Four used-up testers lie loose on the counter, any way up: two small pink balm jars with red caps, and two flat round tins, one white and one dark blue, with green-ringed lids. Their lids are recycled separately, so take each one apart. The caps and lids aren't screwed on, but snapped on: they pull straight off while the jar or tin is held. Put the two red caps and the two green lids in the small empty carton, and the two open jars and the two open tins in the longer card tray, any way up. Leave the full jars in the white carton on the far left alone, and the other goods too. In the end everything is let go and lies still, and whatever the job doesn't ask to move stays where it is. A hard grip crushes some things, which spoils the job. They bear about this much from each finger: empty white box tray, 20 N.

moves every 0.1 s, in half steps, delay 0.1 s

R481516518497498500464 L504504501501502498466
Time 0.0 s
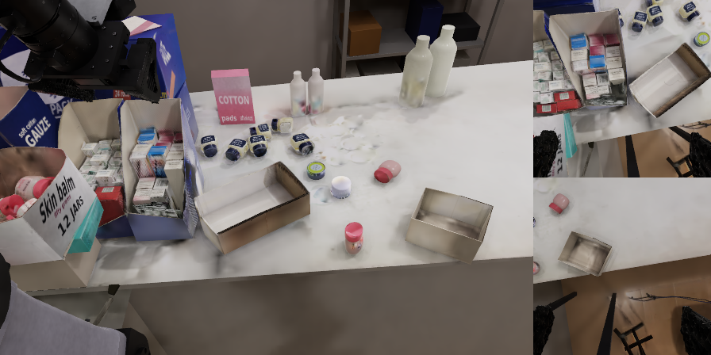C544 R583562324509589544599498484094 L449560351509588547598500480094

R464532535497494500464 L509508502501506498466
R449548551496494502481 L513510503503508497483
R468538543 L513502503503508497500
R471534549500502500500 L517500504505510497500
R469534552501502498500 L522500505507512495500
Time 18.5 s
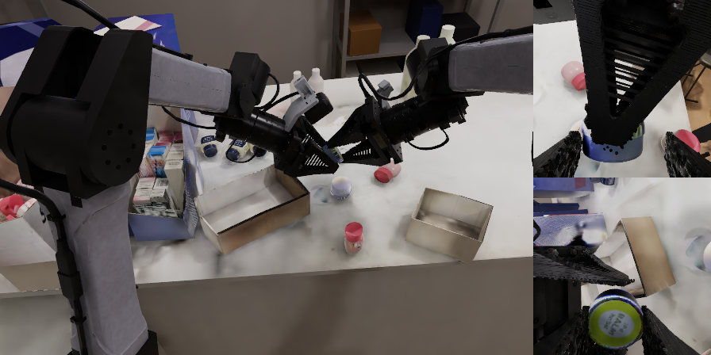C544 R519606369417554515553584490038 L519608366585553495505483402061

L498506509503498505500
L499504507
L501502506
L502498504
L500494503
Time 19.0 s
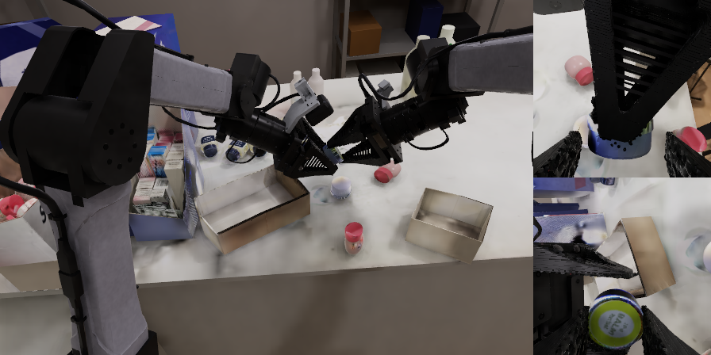C544 R519606369417554515553584490038 L519610367584555496506484402061

L500494503
L500494503
L500494503
L502494501
L500496500
hold
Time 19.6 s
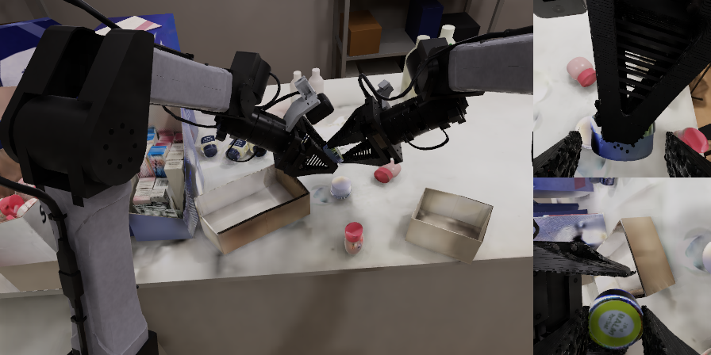C544 R519606369417554515553584490038 L519609367584555497506484401061

hold
L500498500500500500464
L501498498500500500464
L498498499500500500482
L500498497498500499491
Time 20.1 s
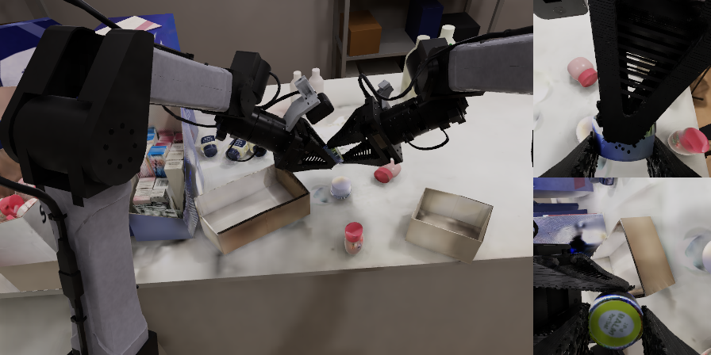C544 R519606369417554515553584490038 L519609367584555497507485401035

L500498497498500499491
L500498497498500499491
R503498500 L497500497
R504496501 L495502496
R509494502 L490504497
R515492504 L485508496
R522486505 L478512492
R531482507 L472516490
R555482498499506489490 L458522489496498512490
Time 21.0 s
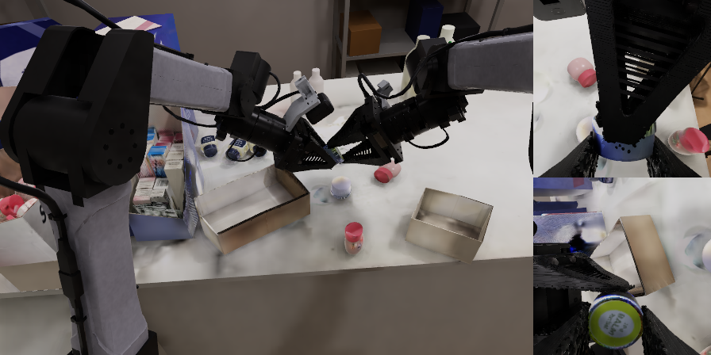C544 R520606369417554513553584489038 L519609367584554497505486401035

R574486491495512478490 L445530489494492526490
R590498480490518464490 L434534490490484541490
R607506473488522452490 L424536495488476557490
R620508469488526442490 L414532505489470568490
R605502456486522440490 L424508511495474563490
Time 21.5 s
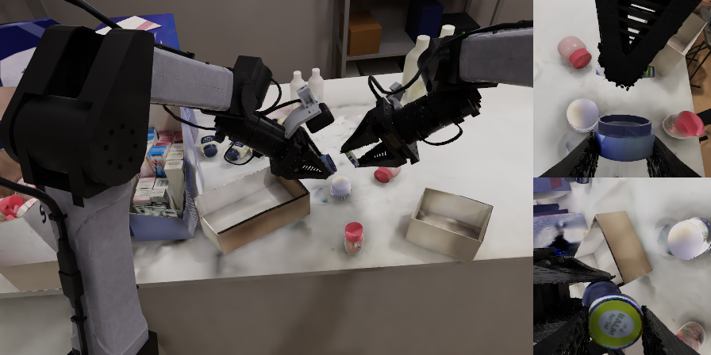C544 R533609367428568515565573477038 L513615365573568496512482402035

R568498442486514445490 L440492508498478557490
R554504433480512448490 L443490500496478556490
R555512429477514448490 L448492491493478556490
R556514430477516448490 L449494490493478556490
R558512428477516448490 L448496491492478558490
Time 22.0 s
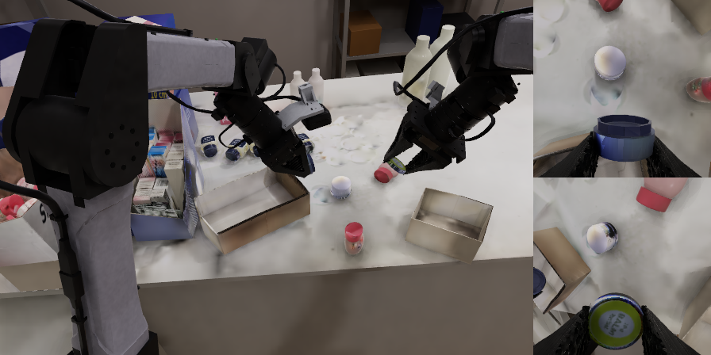C544 R547612361454588514581548465038 L506614368549587502526488404035

R559508430479516447490 L444500493492478558490
R540500445485512462490 L452508492490482544490
R535498446486510463490 L450520488488482544490
R534498448486510466490 L452524487486482543490
R534496445486510466490 L456518490489482542490
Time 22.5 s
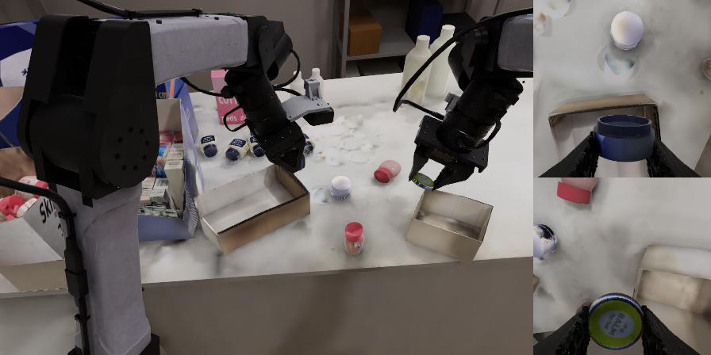C544 R556616355476597508586525455038 L501612369526596503536493407035

R523492452489506473490 L466512491492486532490
R520488457492506475490 L466512491495488529490
R517488460492504478490 L466512491493488528490
R515488459492506478490 L469512493494488526490
R515488459491504480490 L472510493494490526490
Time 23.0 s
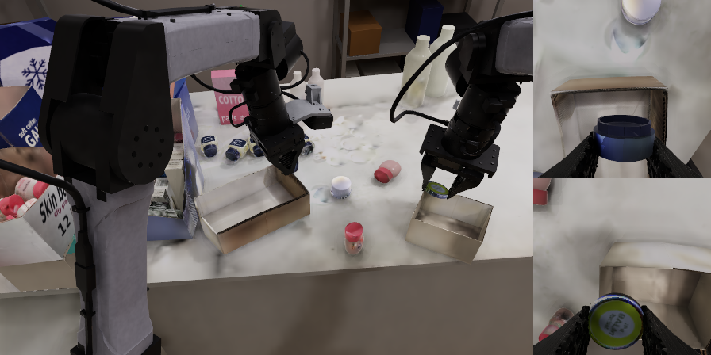C544 R560617352488599504586512451038 L498613369514599502541496409035

R513488459492504481490 L472510493496490525490
R513486459492504481490 L472510493496490525490
R513488459492504481490 L472510493494490523490
R509484463494502485490 L475510493495492519490
R504482467496502489490 L478508492495494516490
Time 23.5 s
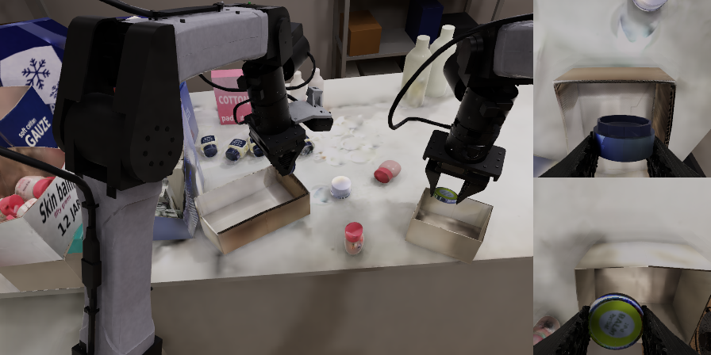C544 R563619349496600501585504448038 L497613369506600501544499410035

R499482469498500490490 L479508491496494515490
R499482469496500492490 L482508493497494513490
R498480470496500492490 L482508493498496512490
R497480472498500493490 L487506494498496509490
R497482475498500493490 L491506495498498506490
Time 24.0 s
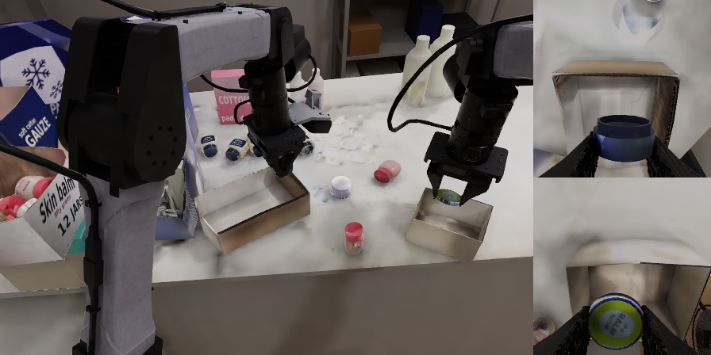C544 R563617348498600500585502448038 L495614368502600501545500411035

R498490483 L494506495
R502498491 L497504497
R501504496
R501504498
R500504500
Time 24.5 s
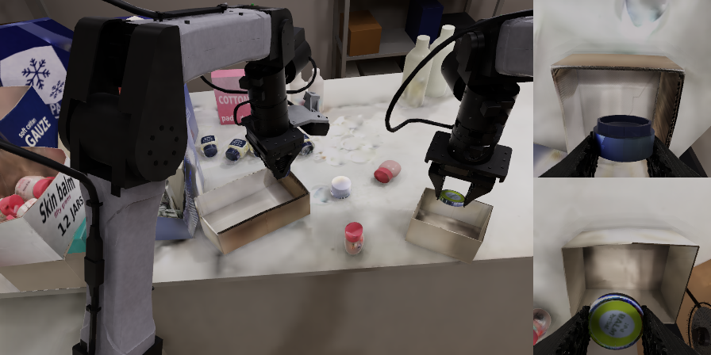C544 R563616345500600500585499448038 L494614368500600500546500411035

R499504502
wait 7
R512526492 L500524497
R524548483 L501548493
R522562489 L501566496
R518554512510498500490 L505564504
R516544531516498500490 L512552514508500496490
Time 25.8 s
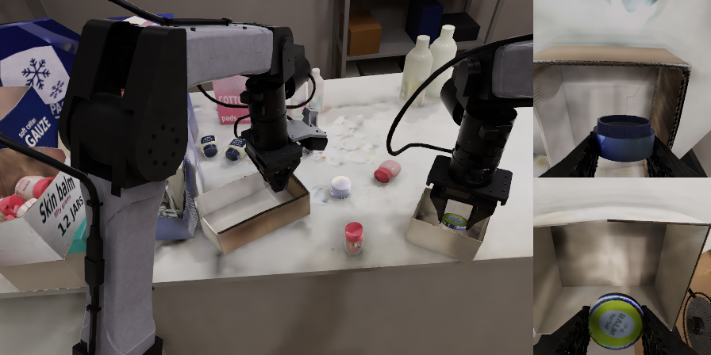C544 R564625339500600493585496447038 L493622365498600496546497411035

R514530534516498500490 L512534517508500496490
R513538528513498500490 L510528516508500496490
R511540524510498500490 L508526512508500496490
R511538524509498502490 L507528508505500497490
R512534523507498501490 L505528507
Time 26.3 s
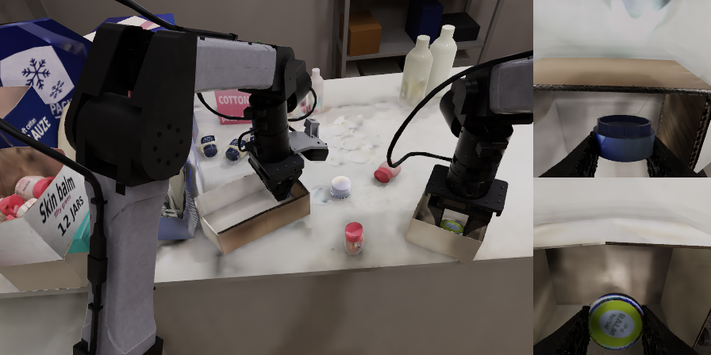C544 R564629340500600497585498448038 L494627365499600497546498411035

R511530522507500501490 L507524511
R512528520507500501490 L507524508
R511528519506500502490 L505524507
R512528517 L503524505
R510524516 L503518505
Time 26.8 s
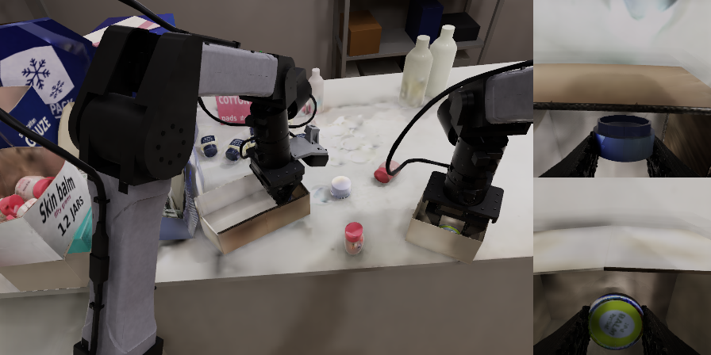C544 R564633341501600497585498448038 L494631366500600498546498411035

R510518516 L505512507
R509512518506498502490 L505508507
R510512516 L503508505
R509512515 L503508505
R509512515 L503508505
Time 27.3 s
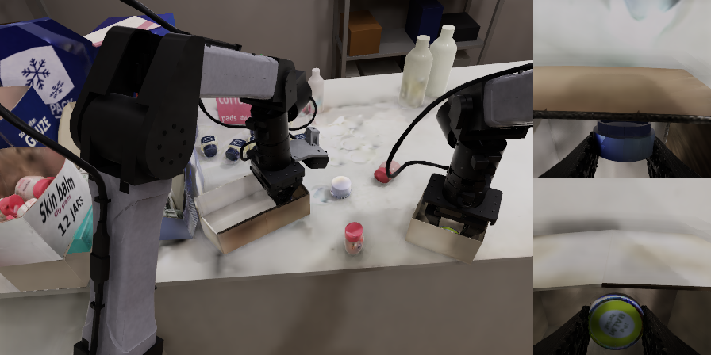C544 R565634342501600498585498448038 L494631366500600498546499411035

R507510511 L502508504
R504506508 L502506501
R501502506
hold
hold
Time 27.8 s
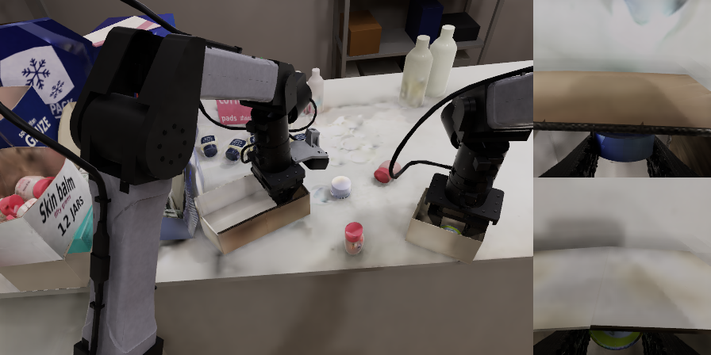C544 R566635343501600500586499449038 L494632367500600500546499411035

hold
hold
R498498499500502500514 L500498500500500500514
R498498499500502500511 L500498500500500500511
R500498500500502500507 L500498500500500500508
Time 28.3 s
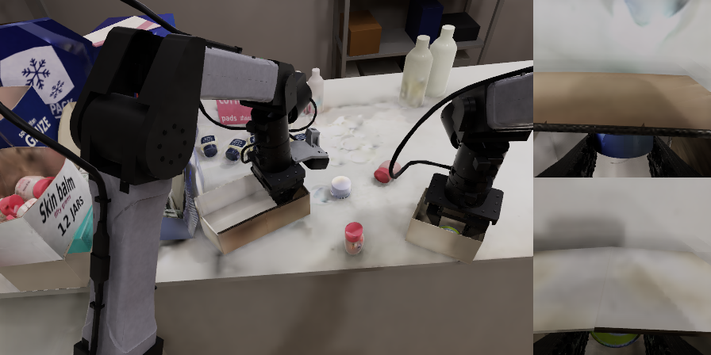C544 R566635343500600500586500449049 L494632367501600500546499411047

hold
hold
hold
R500462497 L498456499
R500426497 L498414499
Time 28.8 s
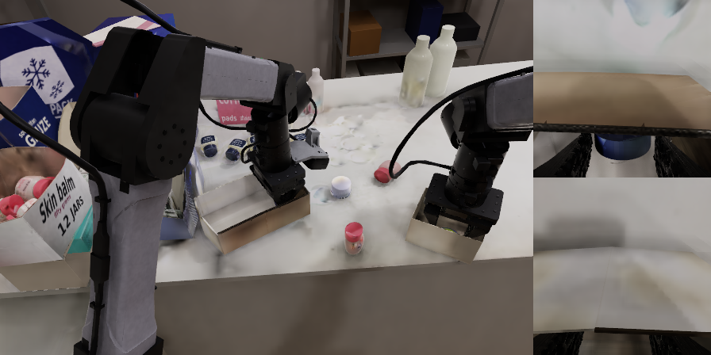C544 R566635343500600500586500449048 L494632366500600499546499411046

R498412496504494501500 L507388501503494497500
R499406502513486503500 L516372505507490495500
R498416499517482504500 L515380497506488492500
R494426498519478505500 L536398500508482491500
R490434500518474507500 L555416506510476488500
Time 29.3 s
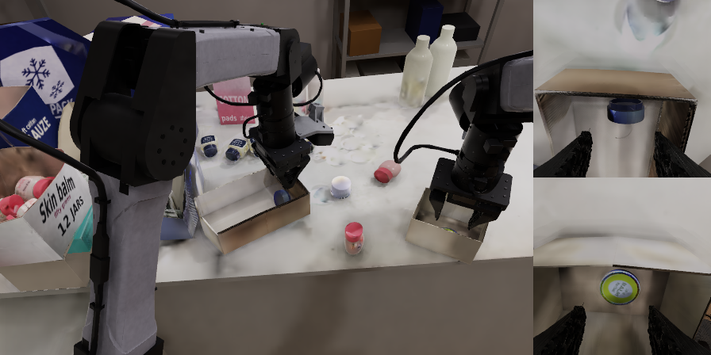C544 R566625344499600506588504453048 L498618369501600502550501413046

R487440497518474507500 L569430510511474486500
R481446498518474507500 L578454514510472485517
R476448498518474507500 L580476518508468483517
R474452500518474507500 L578494522505468484510
R468454505521472506500 L578514524507466482500
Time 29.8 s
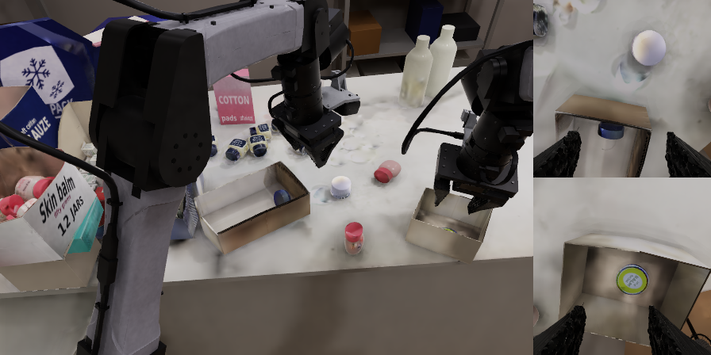C544 R564618345493599515593511466048 L512611371508599510561503421063

R462456508521470506500 L579520530511468480500
R463458511523472506500 L576522533514468480500
R467464512519478505500 L558510534512476482500
R469466513520480504516 L537516530513482484500
R471466517520482504516 L524518527511486486500
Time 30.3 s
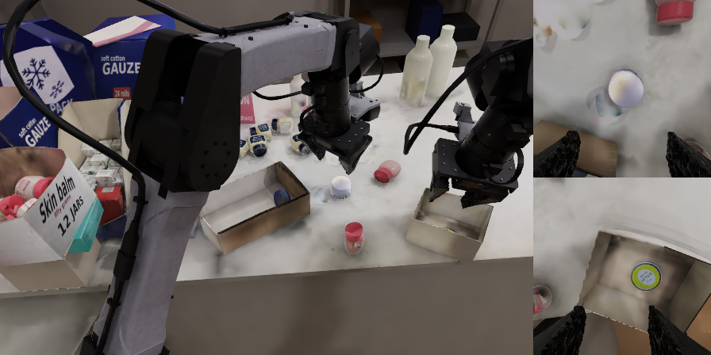C544 R560615345488598518596516476055 L523617373512598514572501431063

R472464519522482502508 L515526523509488489500
R472464519522482502500 L515522520509490489500
R476466517520484504500 L516514521510492490500
R477468515519486502500 L515510520510492490500
R480468515519486502500 L515506517510494490500
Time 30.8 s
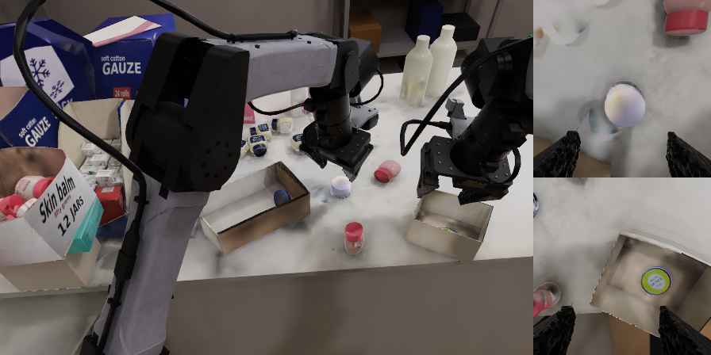C544 R558614346485597522597519483063 L524623374514598516576500435063

R480468515519486502500 L513506516509494492500
R477466515519486502500 L513504516509496492500
R479466514517488501500 L513498518509496492500
R479468514517490501500 L510496516508496493500
R482470513517492501500 L509492515508496493500
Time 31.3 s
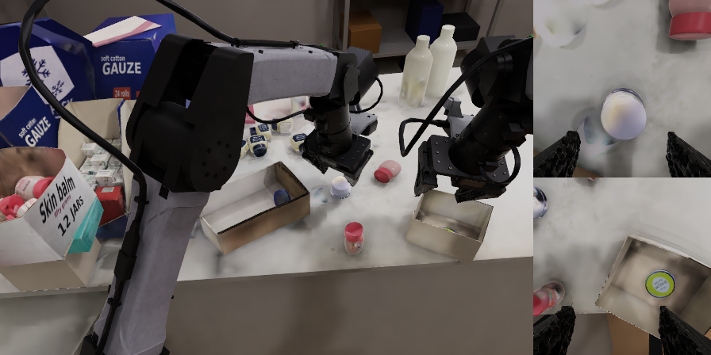C544 R557613346484596523597520486063 L524626374515597517577500436063

R484470513516492500500 L508492512507498495500
R486470512516492500500 L508492512507498495500
R487470513514492501500 L508488512507498495500
R488474511513494500500 L508488512507498495500
R494484508507496501500 L507490511505498497500
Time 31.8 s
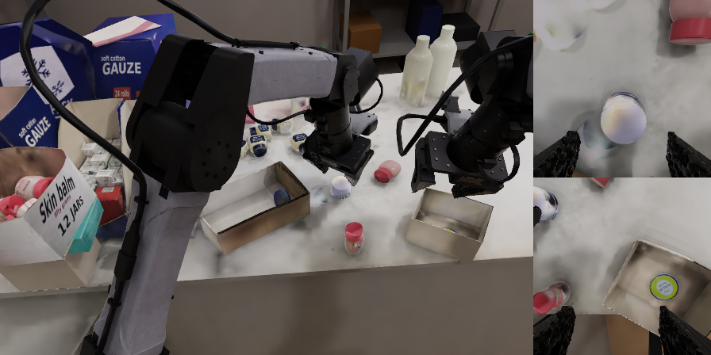C544 R555610347483595527597521489063 L525627375516597518577499437063

R496494505 L504490508
L502492504
L502492504
L500492503
L500492503
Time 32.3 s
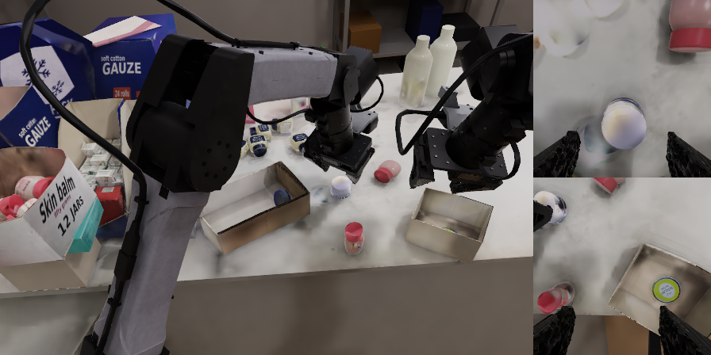C544 R555609348482594528597521491063 L525626375516597520578500437063

L502494501
L502494501
L502494501
L502492501
L502494501
L502494501
L502494501
L502494501
L502508501
L503520500
L503528500
L500530497
L497534495
L497536495
L497538495
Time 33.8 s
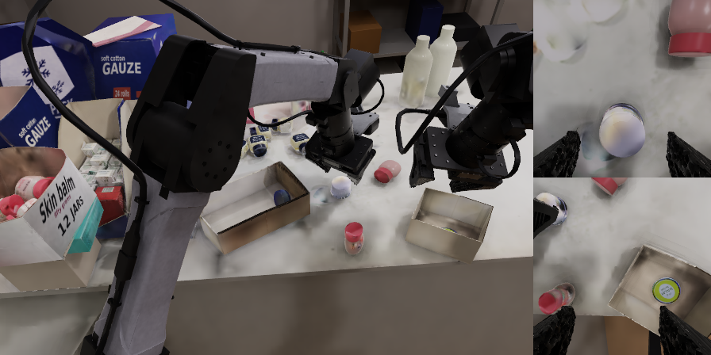C544 R555609348482594529597521491063 L526628376518596521578500437063

L497540495
L495542496
L494546495
L495542493
L493540492
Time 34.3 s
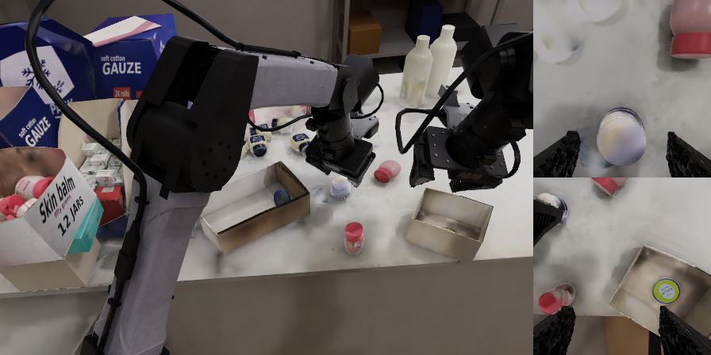C544 R555609348482594529597521491063 L527630376518596522578500437063

L493538492495500503500
L492538491495500503500
L492536491495500503500
L492536491495500503500
L494530495495500503500
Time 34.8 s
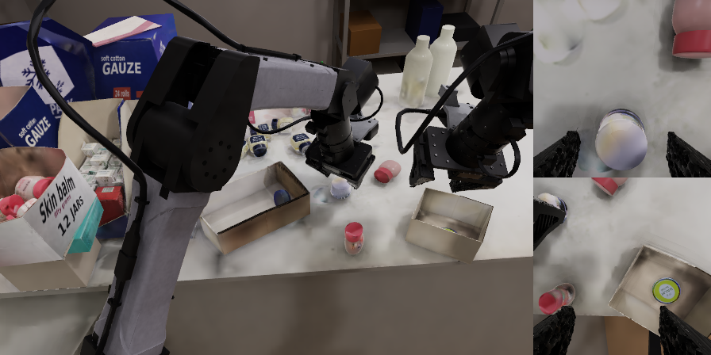C544 R555609348482594529597521491063 L526631376518596522578500437063

L495524496
L497520497
L497512497
L498506499
hold
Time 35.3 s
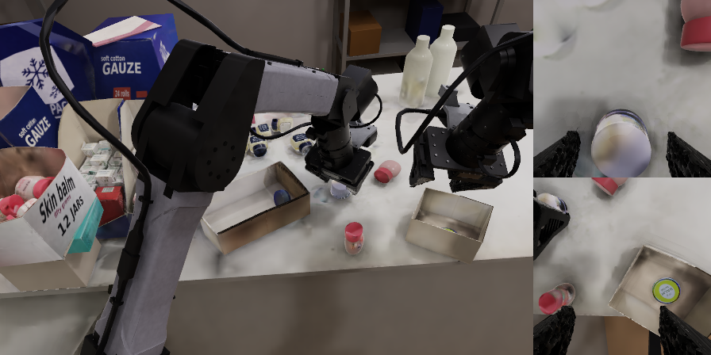C544 R555609348482594529597521491063 L526634375517596521578500437063

hold
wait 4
L497500500500500500463
L497500500500500500463
L498500499500500500481
L500500500500500500490
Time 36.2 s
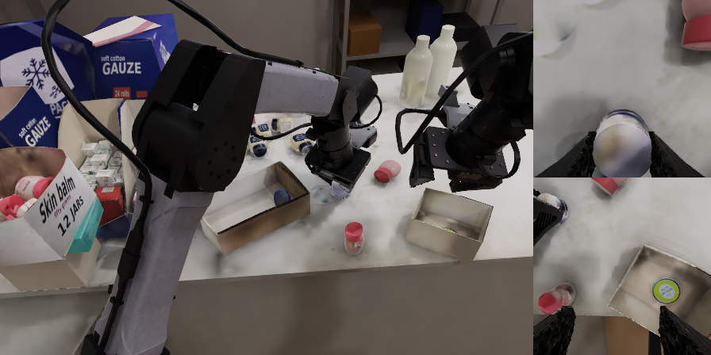C544 R555609348482594529597521491063 L526634375517596521578500437038

L500500500500500500490
L500500500500500500490
R488500506510488503500 L500472497494500495490
R475498508521476506500 L499444494489498488490
R466498514529464508500 L502432488478498477490
R460498511535458510500 L503422490471496466490
R455486515540454511500 L506418487464494458490
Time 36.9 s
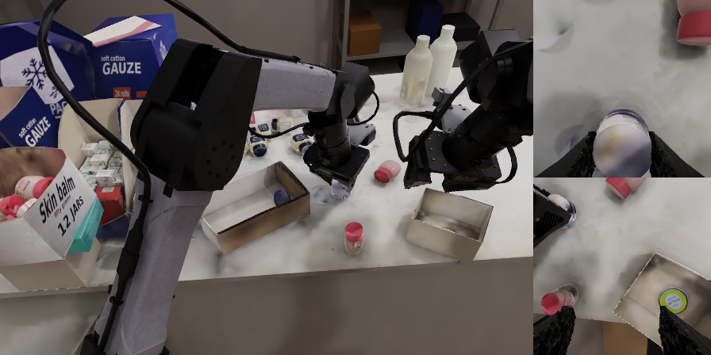C544 R551611349475592532597525503063 L525632375522597513578491438038

R452476518546454514500 L509416479461494456490
R452474521547452512500 L515414469461496453490
R451476519546452514500 L517414463459496452490
R451476519547452512500 L517414460459496452490
R451478517547452515500 L517408463461494450490
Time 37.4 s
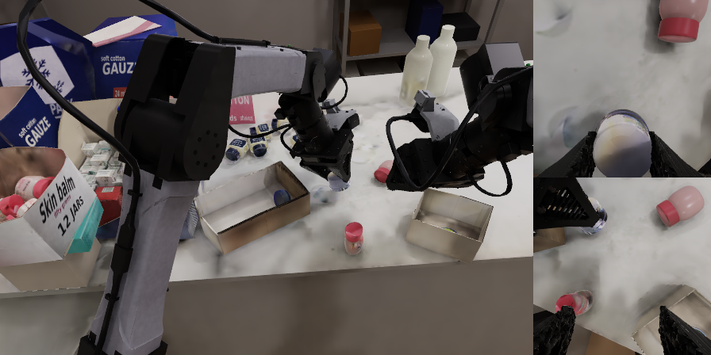C544 R544610353459581541590529533063 L524626372542591493576461448038

R452480515547452515500 L517404463462494449490
R452480515547452515500 L517402463463494447490
R452482515544454512500 L516402461463496450490
R457490512540458511500 L513406462465496454490
R464500507532464511500 L511412460469498459490
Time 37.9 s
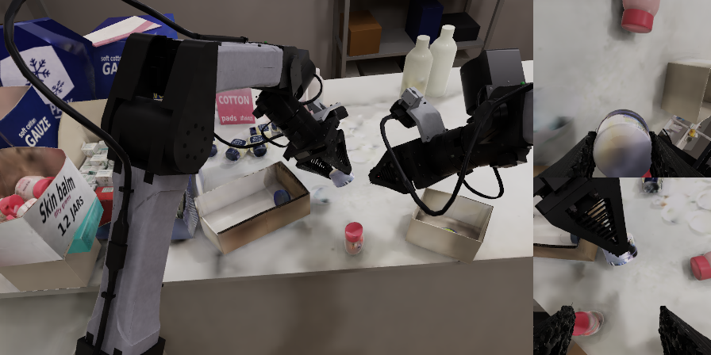C544 R536607356442567546576524561063 L524619369562575478566435463038

R474506500522474508500 L509424466477498468490
R476506498519476508500 L508428468480498471490
R477506497519478508500 L507430469480498471490
R476510498519476508500 L504426473480498471490
R477512497519476508500 L503422474480496468490
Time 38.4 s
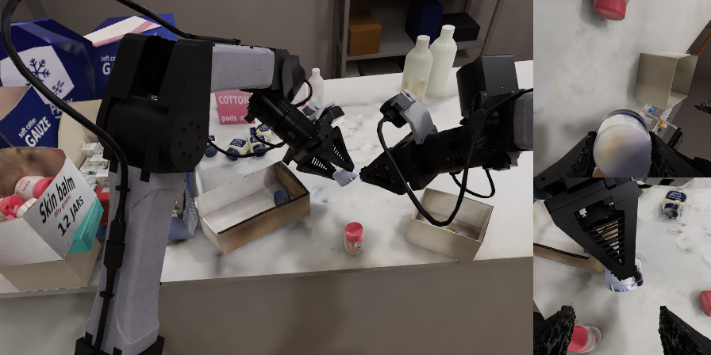C544 R533607358434560545566519572063 L525616366570565471559424472038

R480512496518480507500 L502426476481498472490
R485508493513484506500 L503432477485498477490
R489506491509488505500 L504434483492500481490
R492506491506492502500 L504438485494500485490
R493506489505494504500 L504440485496500486490
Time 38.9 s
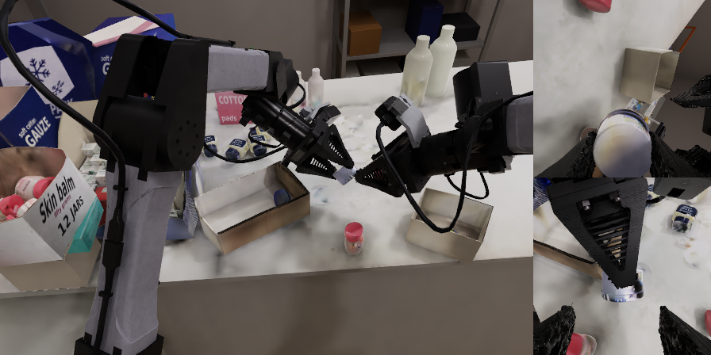C544 R531608359430556543561516578063 L525614364575558468554419478038

R493506489503496503500 L503440487496500486490
R495506491 L503446490497500487490
R497502495 L502458494500500490490
L501478498
L502494501
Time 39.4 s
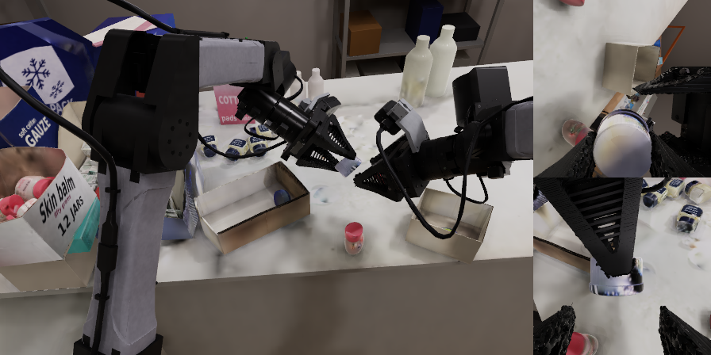C544 R530608358428555543559516579063 L525606362578553467549415480038

hold
L500504503
L500504503
L500504503
L500504503
L500504503
L500504503
L500504503
L500504503
L500504503
R491500505 L500504503
R484500510 L500504503
R482500513 L500504503
R484500513 L500504503
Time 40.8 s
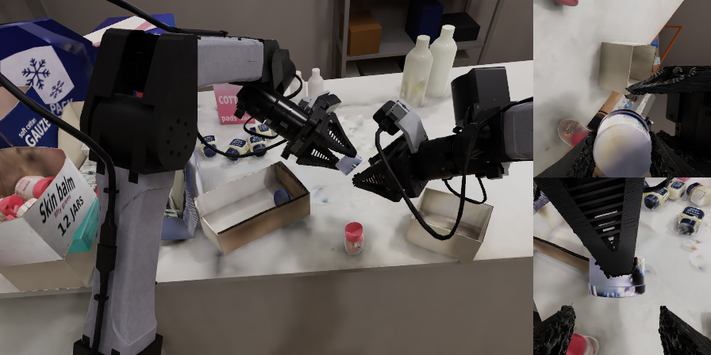C544 R529608358428554542558515580063 L525606362578553467549415480038

R488502518
R490504522
R486504524
R486504527
R490502528498506499500
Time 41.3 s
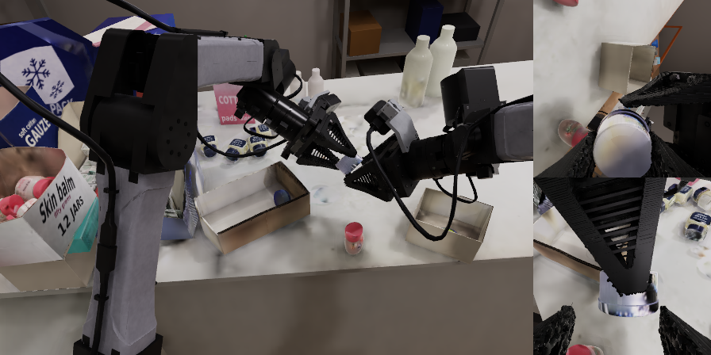C544 R526608358427554541557516580063 L525606362578553467549415479038

R496500527500506497500
R499498527501506498500
R499496527503506497500
R500496526
R500498526
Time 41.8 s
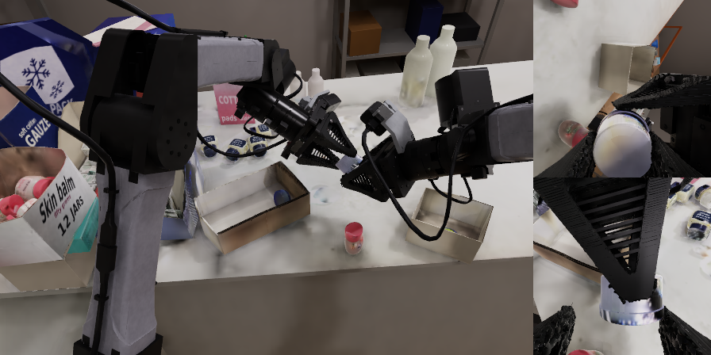C544 R525609359427555542558517580063 L526606362578553467549415479038

R501498521
R502498514
R501498506
hold
hold
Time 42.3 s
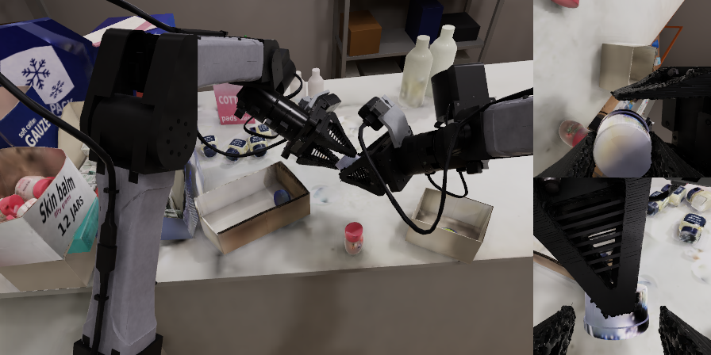C544 R525609361429555544560516578063 L525606362578553467549415479038

hold
R500500500500498500466
R500500500500498500466
R500502497500498500482
R500502497499498502489
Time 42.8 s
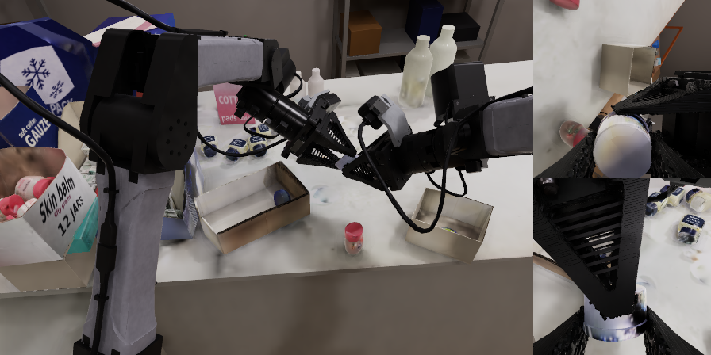C544 R525608362429555544560515578040 L525606363578553468549415479038

R501502496499498502489
R500502497499500502489
R502502494 L497500500
R503504493 L496498502
R506508489 L492494504
R510512485 L489492507
R513518477 L483488512
R518524471 L477484515
